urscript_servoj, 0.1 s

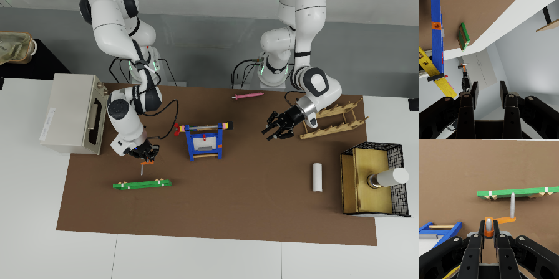R joints -7 6 19 -101 0 122 10, 642 -225 289, 28 12 -95, 8 -99 -10, 15. L joints 10 -23 -5 -144 -93 118 -42, 530 267 319, 56 -79 -26, 82 47 33, 36. Camera 875 42 1449, -27 -1 -96, -4 100 0
servoj([-0.1143, 0.0966, 0.3387, -1.7623, 0.0023, 2.1361, 0.1820]) # right
rq_move(211) # right
servoj([0.1668, -0.3936, -0.0867, -2.5103, -1.6196, 2.0566, -0.7322]) # left
rq_move(151) # left

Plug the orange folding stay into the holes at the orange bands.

servoj([-0.0814, 0.1400, 0.3637, -1.7032, 0.0663, 2.1105, 0.3113]) # right
rq_move(255) # right
servoj([0.1748, -0.3851, -0.0968, -2.4632, -1.5365, 2.0983, -0.9088]) # left
rq_move(153) # left
